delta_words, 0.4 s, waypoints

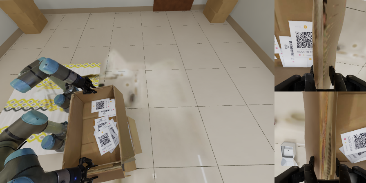R -224 659 -76, 35 93 6, -17 0 99, 44. L -322 655 404, 42 90 9, -22 0 98, 33. Camera 1227, -1 86 51, 100 2 0

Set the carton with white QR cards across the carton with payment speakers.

R left 8 down 30 near 73 ccw 1 tipleft 1 close 40 L left 12 down 25 near 71 tipaway 1 ccw 1 close 33
